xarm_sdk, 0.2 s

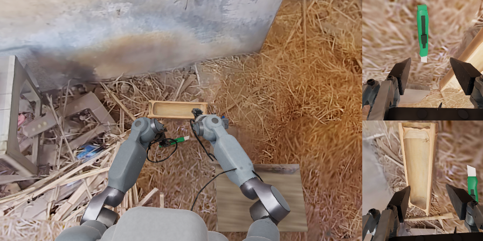R 606 -46 139, 44 25 -86, -87 -10 -48, 56. L 513 62 105, 22 -27 -94, 93 36 11, 58. Camera 64 -26 1553, 35 2 -94, 8 -100 1
right.set_servo_cartesian([605.9, -45.5, 138.6, -150.9, 10.2, -77.7])
right.set_gripper_position(471)
left.set_servo_cartesian([512.9, 61.5, 105.3, 173.0, 18.9, 108.9])
left.set_gripper_position(486)

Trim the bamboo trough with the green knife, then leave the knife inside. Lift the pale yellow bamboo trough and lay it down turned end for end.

right.set_servo_cartesian([606.3, -41.3, 133.3, -151.0, 11.3, -79.3])
right.set_gripper_position(467)
left.set_servo_cartesian([515.3, 56.2, 99.8, 174.5, 20.1, 111.0])
left.set_gripper_position(480)
